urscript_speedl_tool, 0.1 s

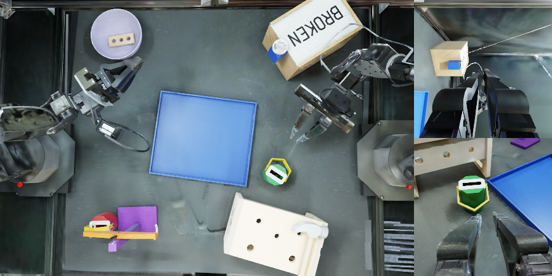R 193 766 52, -59 33 -74, -79 -1 62, 13. L -163 633 197, 86 0 52, 0 -100 1, 0. Camera 853, -3 100 7, 100 3 0

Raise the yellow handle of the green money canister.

speedl(in_tool([-0.038, -0.007, 0.020, 0.00, 0.00, 0.00]), a=5) # right
rq_move(207) # right
speedl(in_tool([0.000, 0.000, 0.000, 0.00, 0.00, 0.00]), a=5) # left
rq_move(255) # left
